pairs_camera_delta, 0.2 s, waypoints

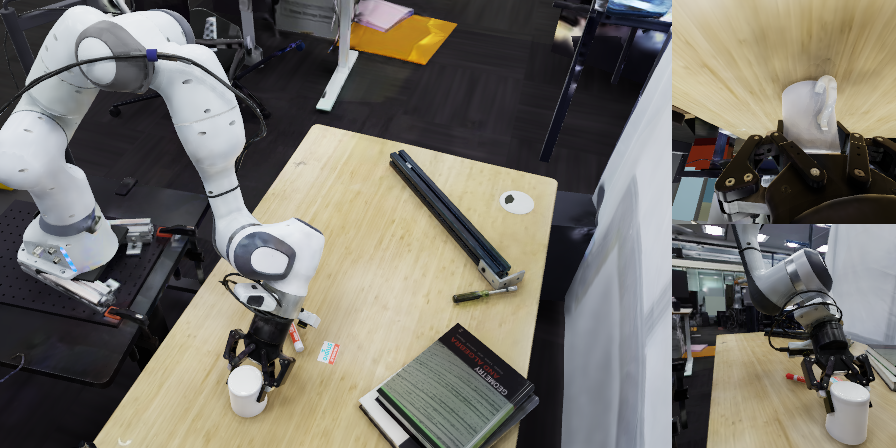R -177 322 1099, -36 93 8, 86 36 -35, 68. Camera 1061, 0 -70 -71

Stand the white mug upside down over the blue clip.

position x=+0 y=+0 z=+0 grip=+19
